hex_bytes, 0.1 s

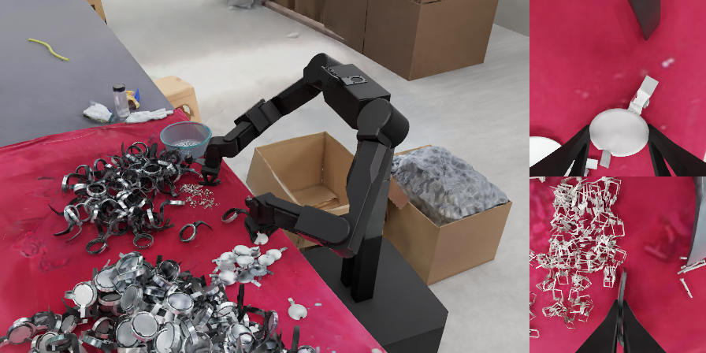R -222 1217 1735, -21 98 2, 9 0 100, 3. L -16 1220 1413, -9 98 15, 88 0 48, 55. Camera 1233, 0 56 83, 100 0 0

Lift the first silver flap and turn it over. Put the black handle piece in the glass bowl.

81D8047B0800800800FFF80080080080080080084A
